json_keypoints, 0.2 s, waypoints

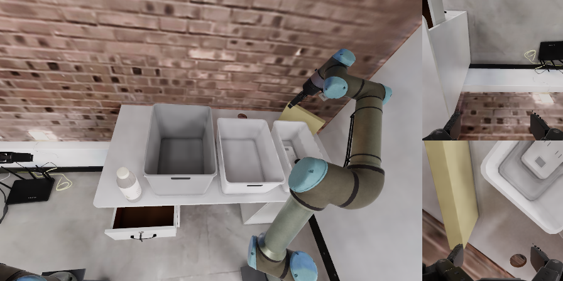R 705 -587 226, 21 12 -97, -64 77 -4, 87. L 377 533 228, 49 0 -87, -1 100 -1, 88. Camera 0 -4 850, 58 -16 -80, -9 -99 13
{"right": {"points": [680.1, -602.0, 342.2, 739.6, -628.5, 228.1, 671.4, -546.4, 223.6]}, "left": {"points": [318.2, 532.9, 332.7, 376.4, 586.4, 227.6, 377.3, 478.8, 228.4]}}

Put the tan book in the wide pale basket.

{"right": {"points": [683.2, -688.2, 324.1, 742.1, -707.1, 208.1, 668.1, -629.6, 207.4]}, "left": {"points": [318.2, 532.9, 332.7, 376.4, 586.4, 227.5, 377.4, 478.8, 228.4]}}
